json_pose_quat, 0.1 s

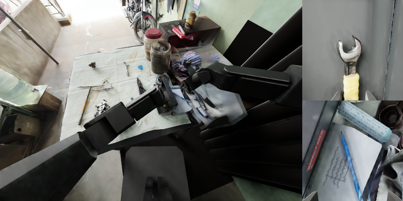R 559 -172 153, 35 24 -91, 57 -82 0, 56. L 511 -59 20, 8 -37 -92, 21 -90 38, 19. Base. Camera 220 25 578, 50 0 -87, -1 -100 -1
{"right": {"position": [0.559, -0.172, 0.153], "rotation": [0.065, -0.931, -0.293, -0.207], "gripper": 0.056}, "left": {"position": [0.511, -0.059, 0.020], "rotation": [0.193, 0.975, 0.111, 0.021], "gripper": 0.019}, "base": [0.000, 0.000, 0.000]}

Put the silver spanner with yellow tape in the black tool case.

{"right": {"rotation": [0.065, -0.931, -0.292, -0.206], "gripper": 0.058}, "left": {"position": [0.503, -0.047, 0.027], "rotation": [0.182, 0.975, 0.128, 0.001], "gripper": 0.022}, "base": [0.000, 0.000, -0.001]}
